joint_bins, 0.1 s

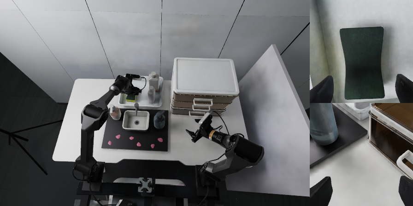R joints -27 94 -16 -89 -52 19, 256 -237 98, 54 63 -56, 76 -65 0, 81. L joints -18 130 -102 4 52 -14, 487 151 70, 26 -3 -96, -12 -99 0, 74. Camera -86 -45 1047, 46 3 -89, 4 -100 -1

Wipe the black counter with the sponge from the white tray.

128 128 128 128 128 128 208 128 130 128 128 126 128 192
